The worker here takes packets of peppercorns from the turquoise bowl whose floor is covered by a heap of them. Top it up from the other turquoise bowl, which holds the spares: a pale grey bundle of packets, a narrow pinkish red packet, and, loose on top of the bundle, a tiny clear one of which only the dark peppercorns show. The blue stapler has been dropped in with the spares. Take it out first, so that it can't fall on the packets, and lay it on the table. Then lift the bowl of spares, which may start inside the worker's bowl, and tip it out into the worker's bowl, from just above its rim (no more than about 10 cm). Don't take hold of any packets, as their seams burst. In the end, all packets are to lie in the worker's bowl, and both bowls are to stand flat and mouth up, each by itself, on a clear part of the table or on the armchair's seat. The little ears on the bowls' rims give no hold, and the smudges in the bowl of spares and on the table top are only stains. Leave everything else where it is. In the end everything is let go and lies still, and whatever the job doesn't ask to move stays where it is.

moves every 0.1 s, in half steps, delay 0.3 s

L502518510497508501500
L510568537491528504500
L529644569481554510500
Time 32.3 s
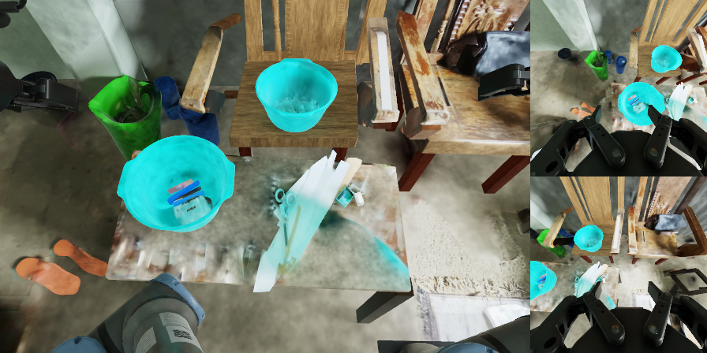C560 R584604346499586550600501499087 L407606349503587549600499497088

L562714584475580514500
L601762574471596516500
L632778542473602517500
L594682515483566511500
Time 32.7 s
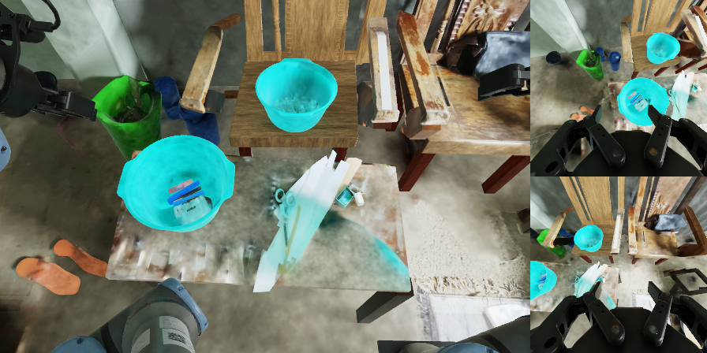C560 R584604346499586550600501499087 L410622356509591541597502475088

L591662491485560510500
L582640478486552509500
L588644470486554509500
L539564482494524503500
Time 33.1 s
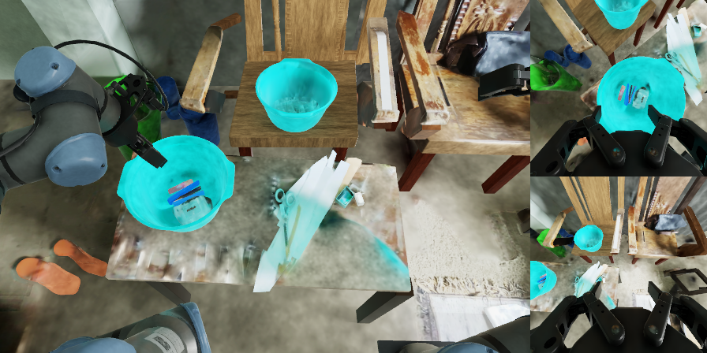C560 R584604346499586550600501499087 L428663364517596521571502430088

L509516496499506502500
hold
hold
hold
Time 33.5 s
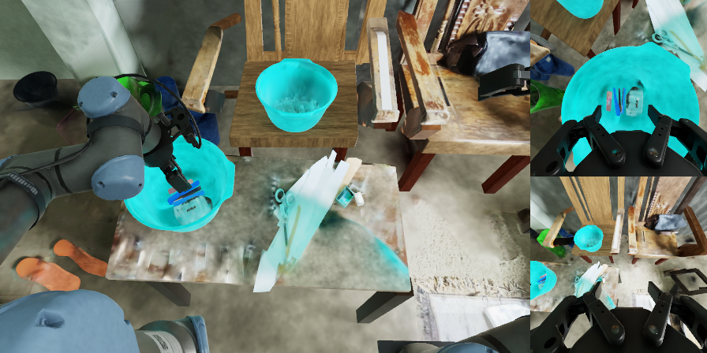C560 R584604346499586550600501499087 L440682360517598510551500414088

hold
L503506504500500500460
L504514505500500500460
L508520506500500500460
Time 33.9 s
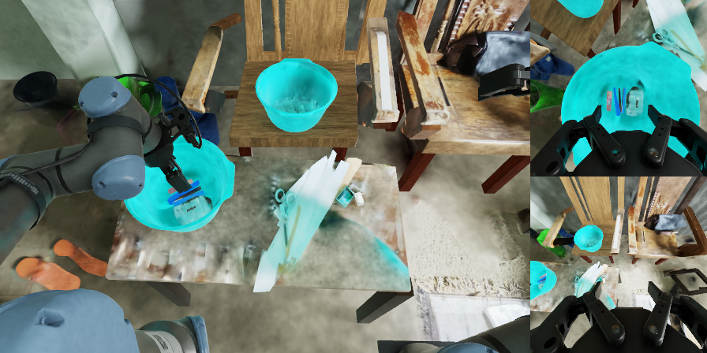C560 R584604346499586550600501499087 L440683360517598510551500414088

L506520505500500500474
L508520506498500499489
L506520505
L508522506
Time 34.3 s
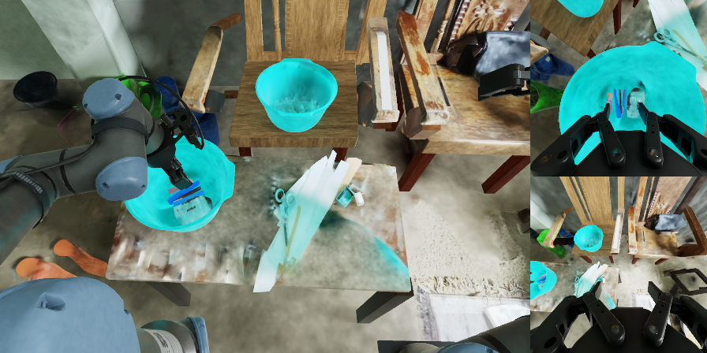C560 R584604346499586550600501499087 L441685361517598510551500414053

L507518508
L508520506
L508520506
L508522506
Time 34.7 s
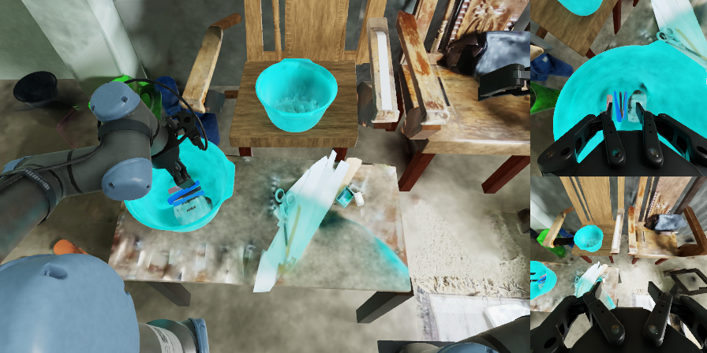C560 R584604346499586550600501499087 L442688362517598510551500414047

L506522505
L506520505
L506520505
L508520506
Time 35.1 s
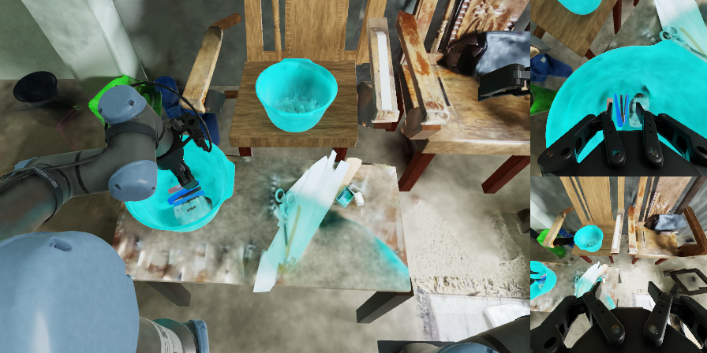C560 R584604346499586550600501499087 L443692363517598510551500414047

L506522505
L505522503
L504522502
L504522502
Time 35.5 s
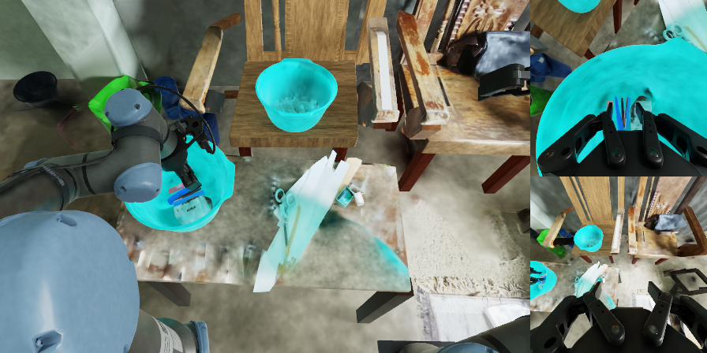C560 R584604346499586550600501499087 L444695365517598510551500414047

L503522504
L504516502
L502514501
L503514499
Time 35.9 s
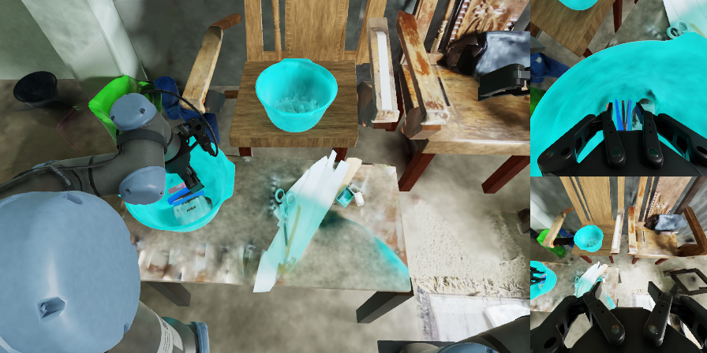C560 R584604346499586550600501499087 L445699365517598510551500414047

L501516498
L501514498
L500512500
L500512500
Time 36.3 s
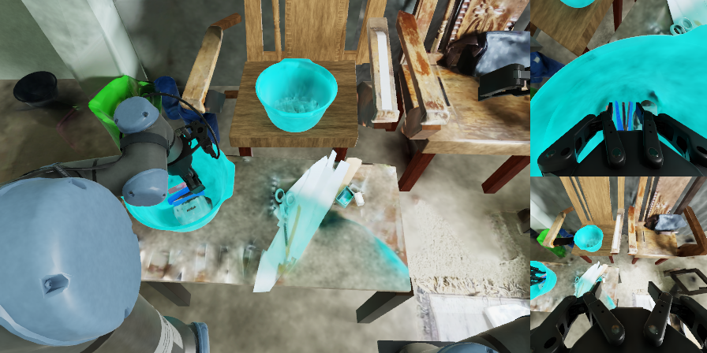C560 R584604346499586550600501499087 L445702366517598510551499414047

L500510500
L501510498
L501510498
L501510498
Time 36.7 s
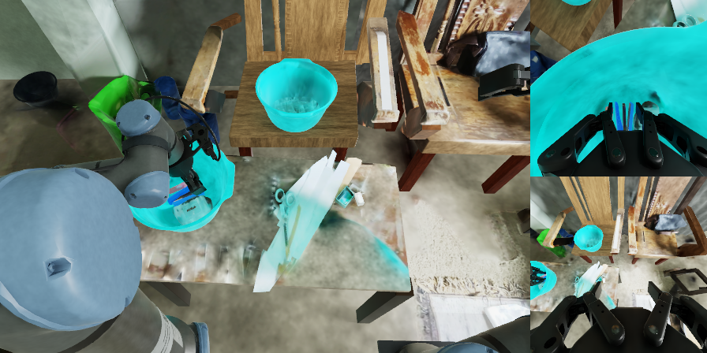C560 R584604346499586550600501499087 L445704366517598510551499414047

L500508500
L500506500
L499506497
L499506497
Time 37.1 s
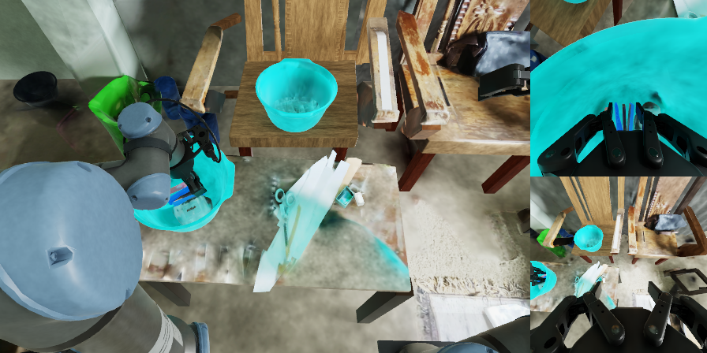C560 R584604346499586550600501499087 L445705366517598510551499414047

L499508497
L500508500
L500506500
L500506500
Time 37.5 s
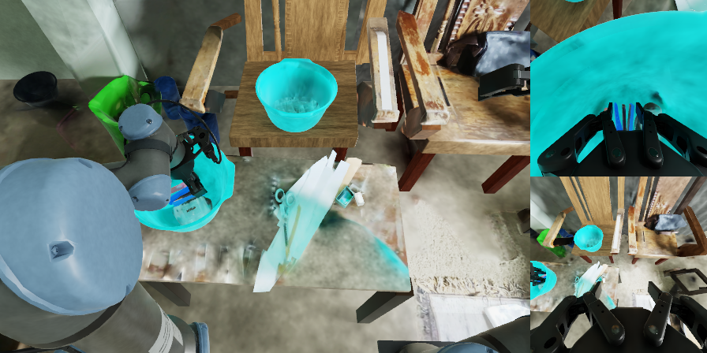C560 R584604346499586550600501499087 L446706366517598510551499414047

L500506500
L500506500
L501506498
L499506497
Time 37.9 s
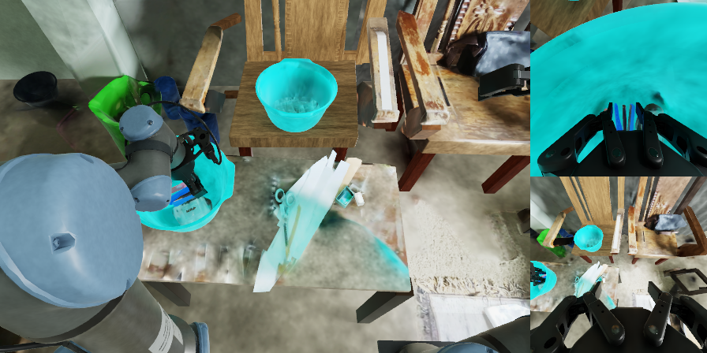C560 R584604346499586550600501499087 L445707366517598510551499414047

L499504497
hold
hold
hold
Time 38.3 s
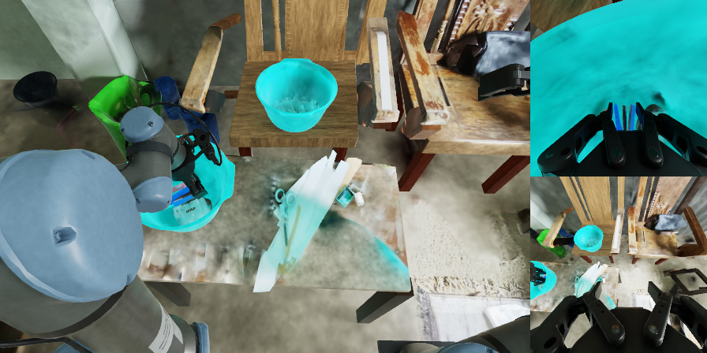C560 R584604346499586550600501499087 L446708366517598510551499414047

L500500500501500498460
L500500500501500498460
L500500500501500498460
L500500500500500500468
L500500500500500500473
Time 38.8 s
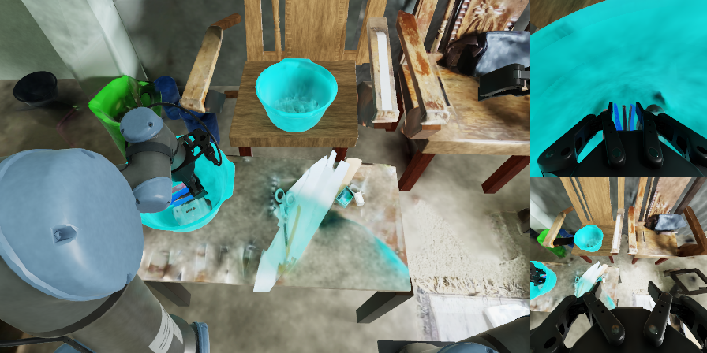C560 R584604346499586550600501499087 L445708366517598510551499414040

L500500500500500500473
L500500500500500500473
hold
hold
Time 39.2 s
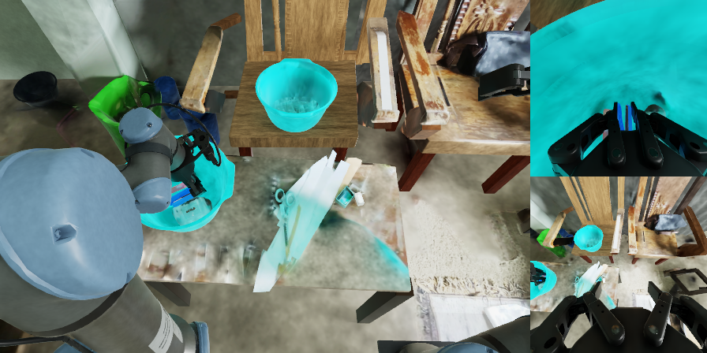C560 R584604346499586550600501499087 L445709366518598510551499414028

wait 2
L500480500
L500458500
L501422503
L502406501
L515386497
L530382491
L557388482
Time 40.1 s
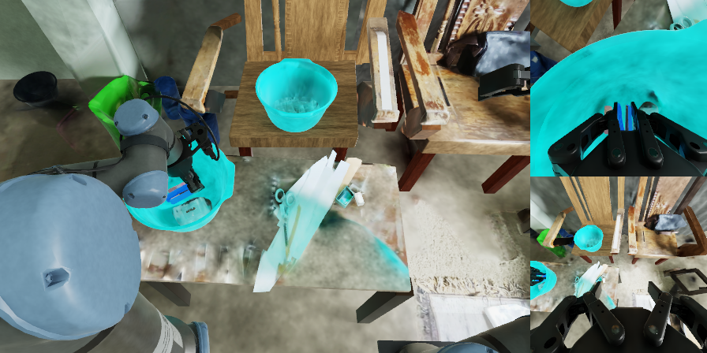C560 R584604346499586550600501499087 L446700365518598509551499414028

L574400476
L591414469
L596420467
L591432469
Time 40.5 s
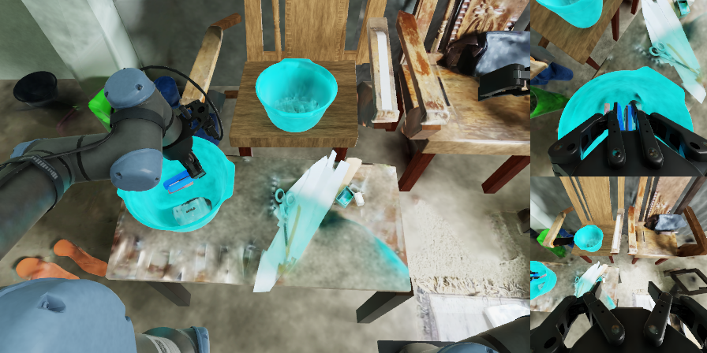C560 R584604346499586550600501499087 L452680363518598510551499414028

L582438473
L546462486
L521482495
hold
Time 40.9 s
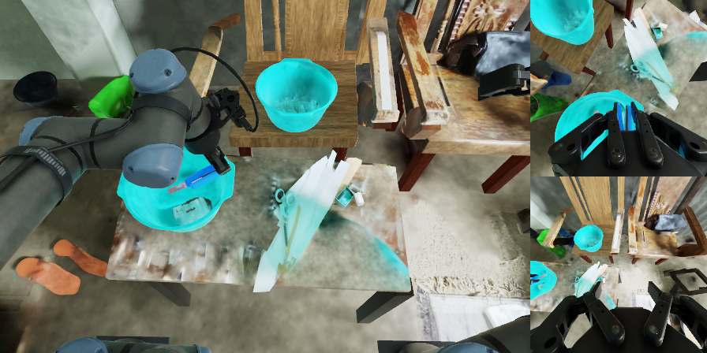C560 R584604346499586550600501499087 L468667357518598510551499414028

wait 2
L512504504
L545516508
L595538509499500502490
L648560503
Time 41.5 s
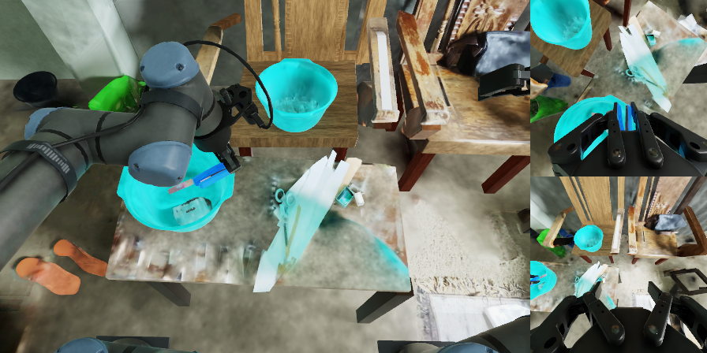C560 R584604346499586550600501499087 L473663356518598510551499414028

L689582489498500504490
L720600464
L738614435
L735624405
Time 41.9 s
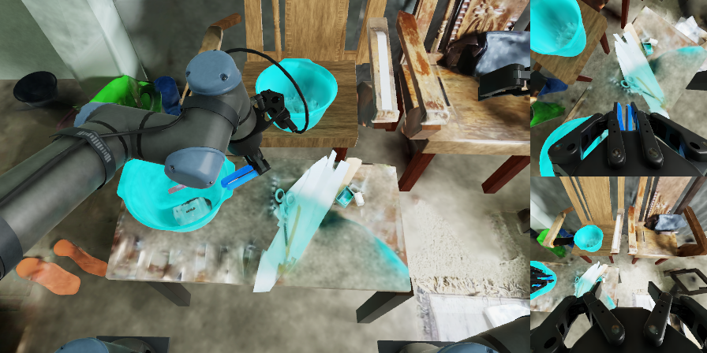C560 R584604346499586550600501499087 L491671357517598510551500414028

L718624382
L683616375
L638594387501500498490
L583562424
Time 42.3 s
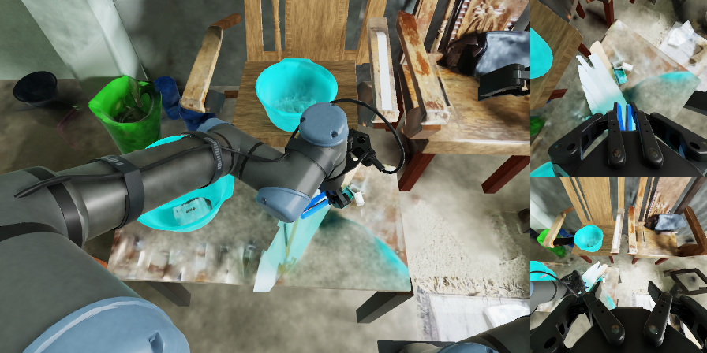C560 R584604346499586550600501499087 L532691344516598509551500414028

L535528464
L509508491
hold
hold
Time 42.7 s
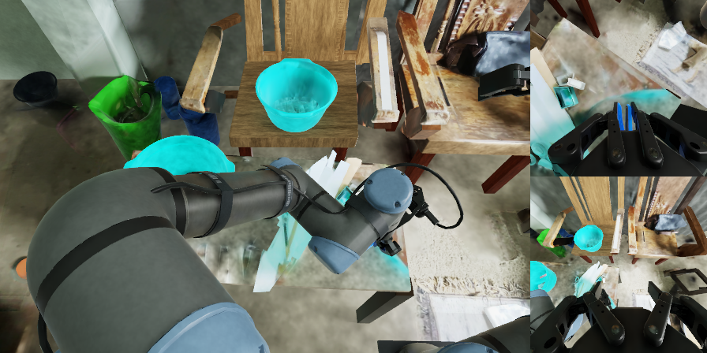C560 R584604346499586550600501499087 L555706327517598510551500414028

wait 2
L500504500
L500506500
L500508500
L500508500
L500506500
L498506499
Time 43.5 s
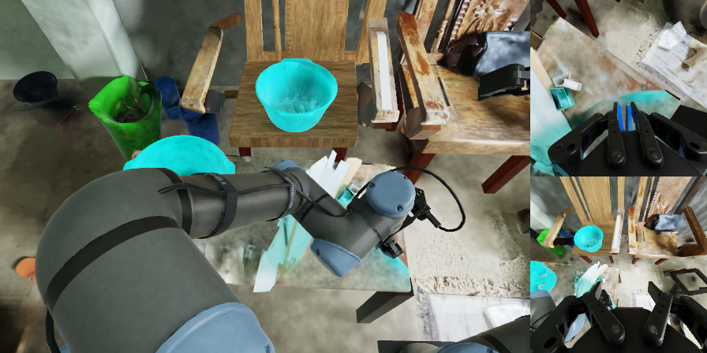C560 R584604346499586550600501499087 L556707326517598510551500414028

L498506499
L498508499
L499508497
L499508497
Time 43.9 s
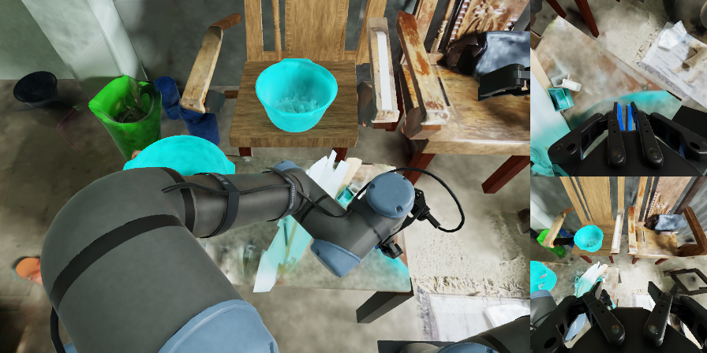C560 R584604346499586550600501499087 L556708326517598510551500414028

L499508497
L498506499
L498504499
hold
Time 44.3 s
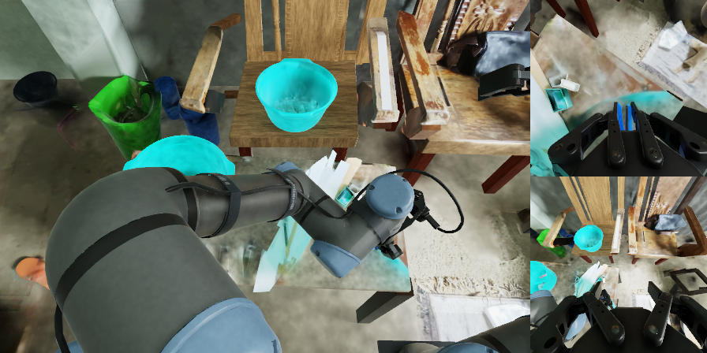C560 R584604346499586550600501499087 L556709326517598510551500414028

hold
hold
L498502499500500500533
L498502499499500502533
L498500499499500502533
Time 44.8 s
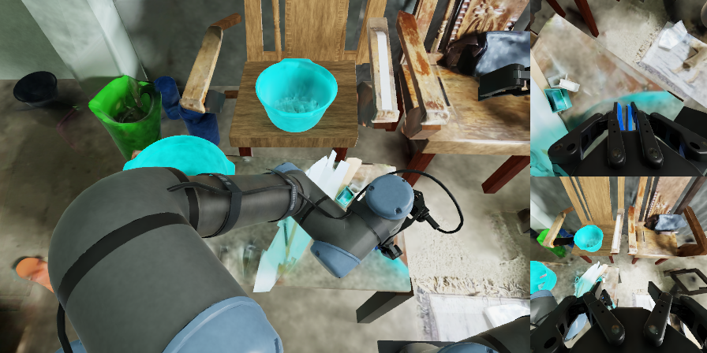C560 R584604346499586550600501499087 L556709326517598510551500414028

L500498500500500500525
L502478501501500498513
L502460501
L485432503
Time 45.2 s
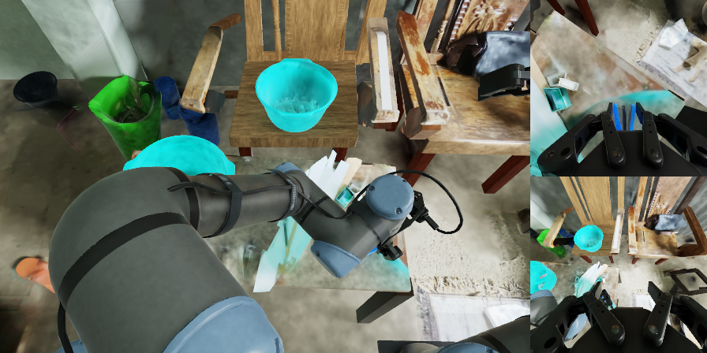C560 R584604346499586550600501499087 L556710326516598509551500414053

L470418505499498502500
L435414507502496505500
L413424506502494510500
L396428509503492511500
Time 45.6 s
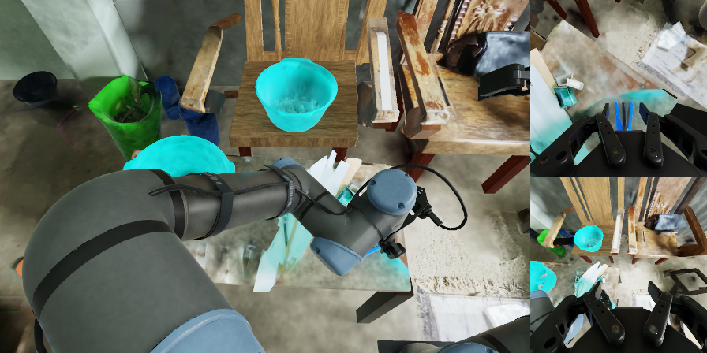C560 R584604346499586550600501499087 L555702326517598510551500414061

L396428509503490511500
L406434507504492509500
L415440507503494508500
L451464503
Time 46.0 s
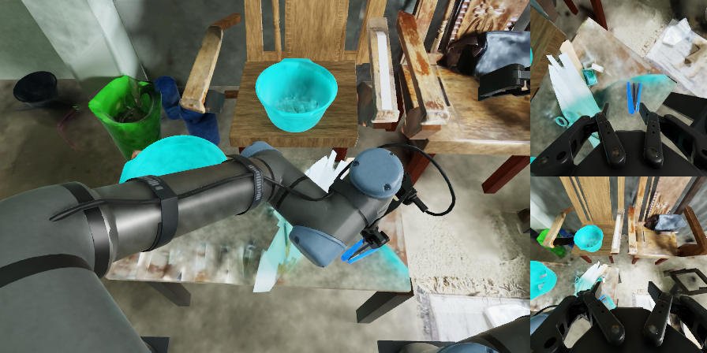C560 R584604346499586550600501499087 L540688327511599511555504416061

L478484502
hold
hold
hold
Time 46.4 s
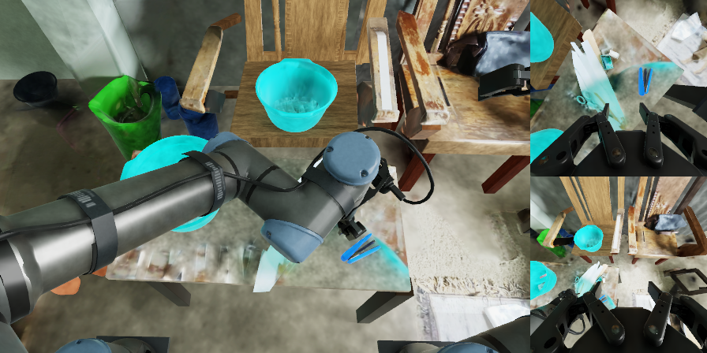C560 R584604346499586550600501499087 L527679328507599513557507418061

hold
L468492513501498503500
L387480535504492509500
L283466555509484518500
L209464546512480524500
L298476523507486517500
L308488496504486518500
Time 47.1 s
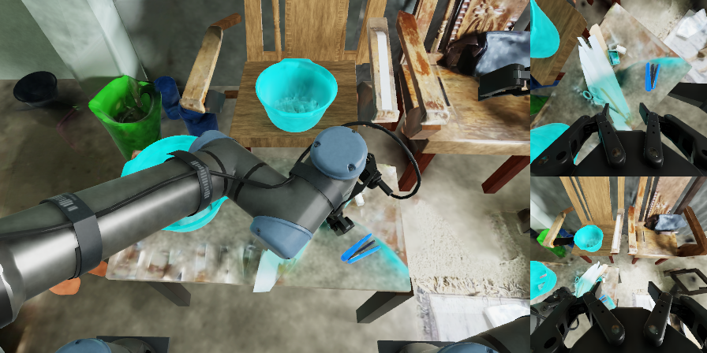C560 R584604346499586550600501499087 L515678332503599515559510420061

L328496479501486519500
L321498476501486519500
L418500484500494509500
L480500494
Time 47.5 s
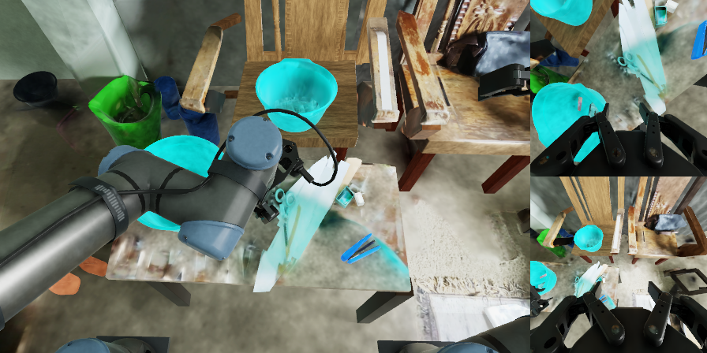C560 R584604346499586550600501499087 L476674336489598518565521427061

L499500497
hold
hold
hold
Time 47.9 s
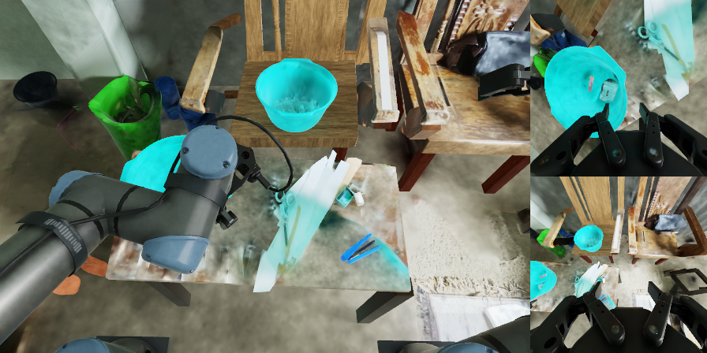C560 R584604346499586550600501499087 L460674333482597518567525430061

L499508502502500501480
L498516504503500499480
L497522505503500499480
L498516504500500500494
L498516504
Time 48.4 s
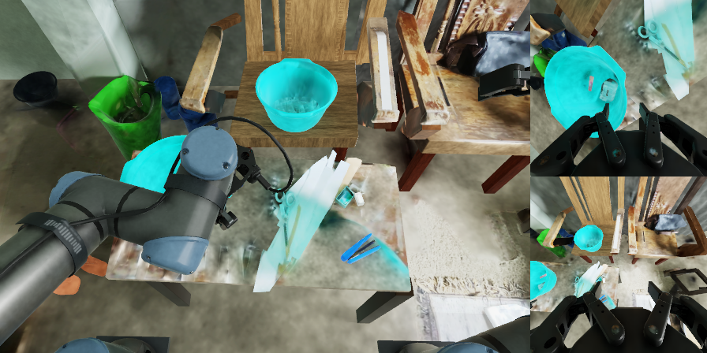C560 R584604346499586550600501499087 L459674333482597519567526430053

L496516503
L498518504
L496518503
L498516504
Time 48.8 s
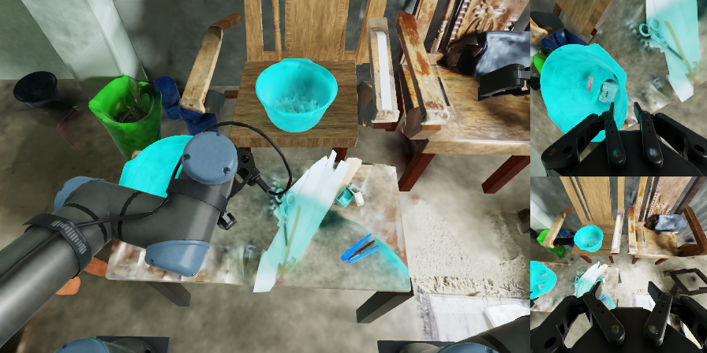C560 R584604346499586550600501499087 L459677334482597519567526430040

L498514504
L499514502
L499514502
L497512501
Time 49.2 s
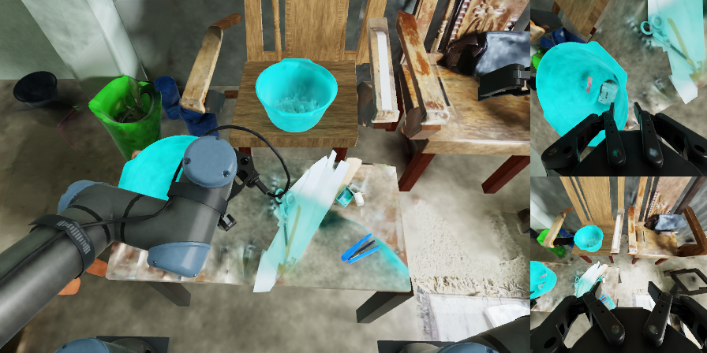C560 R584604346499586550600501499087 L458680335482596519567526430040

L499510502
L499508502
L499508502
L499506502
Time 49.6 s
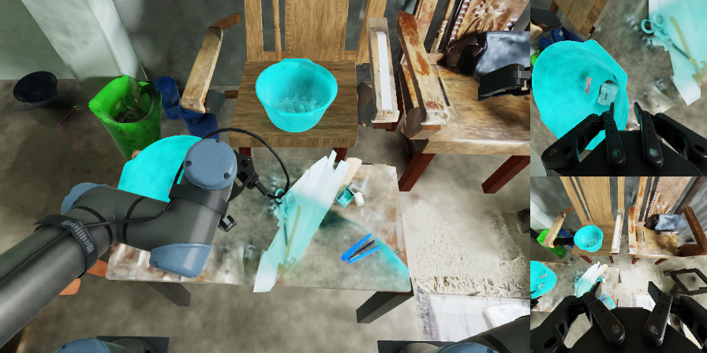C560 R584604346499586550600501499087 L458682335482596519567526430040

L497508501
L499506502
L499508502
L500506500
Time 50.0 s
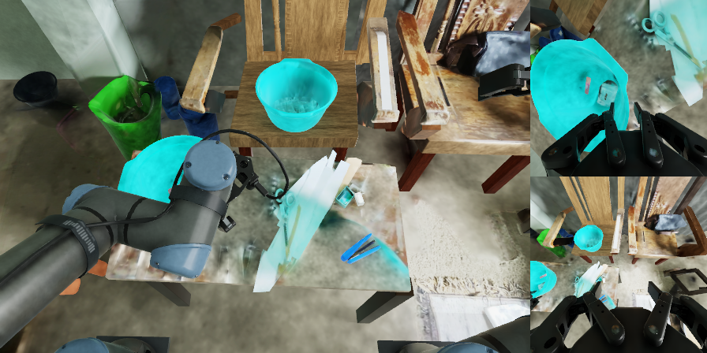C560 R584604346499586550600501499087 L458683335482596519567526430040

L500506500
L500506500
L499506502
L499508502
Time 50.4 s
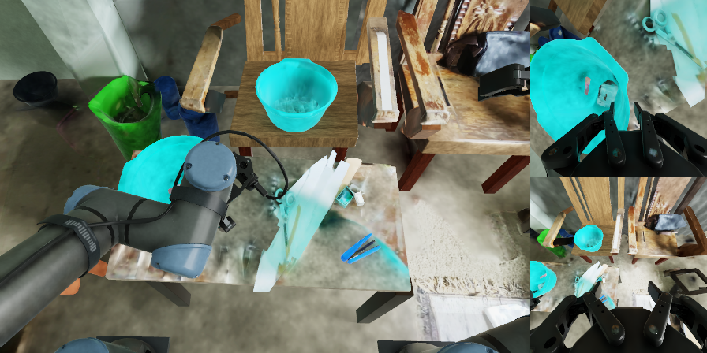C560 R584604346499586550600501499087 L458684335482596519567526430040

L499506502
L499506502
L500504500
L500504500
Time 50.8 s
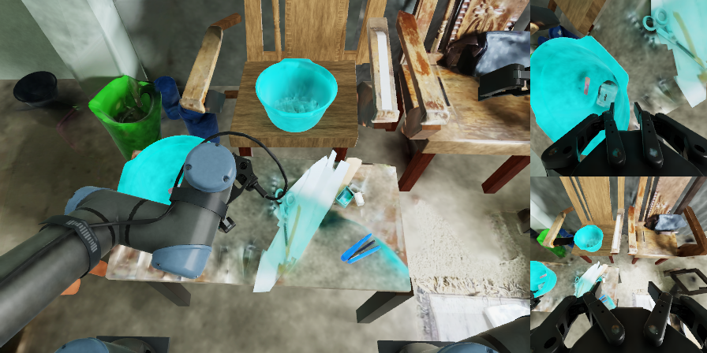C560 R584604346499586550600501499087 L458685335482596519567526430040

hold
hold
hold
hold
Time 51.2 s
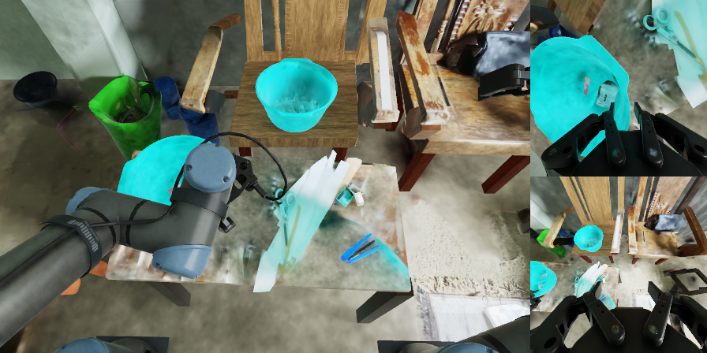C560 R584604346499586550600501499087 L457686336482596519567526430040

L500502500500500500460
L500500500500500500460
L500500500500500500461
L500500500500500500475
L500500500501500498490
L500500500500500500494
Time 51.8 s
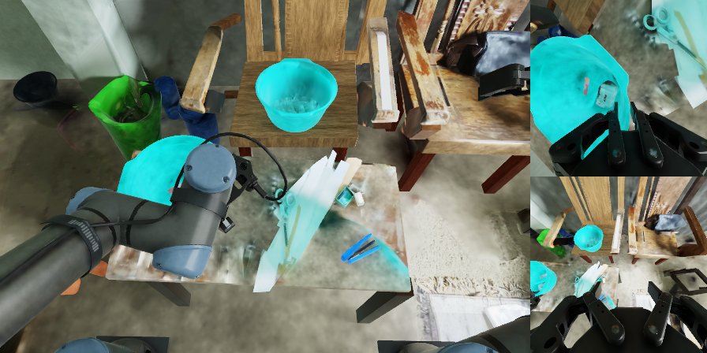C560 R584604346499586550600501499087 L457686336482597519567526430018

L500500500500500500494
L500500500500500500494
hold
hold
